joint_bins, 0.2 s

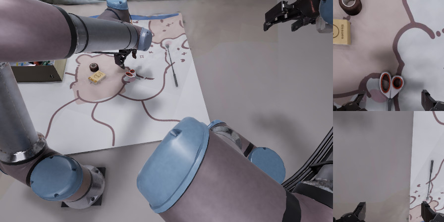R joints 44 -125 110 -94 -69 -41, 379 -366 421, 47 2 -88, 0 100 2, 88. L joints 63 -67 102 -125 -90 100, 585 159 81, 0 0 -100, 80 -60 0, 87. Camera -103 20 741, 51 -6 -86, -5 -100 4

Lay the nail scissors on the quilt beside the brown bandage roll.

128 128 128 128 128 128 255 128 132 131 122 128 127 229
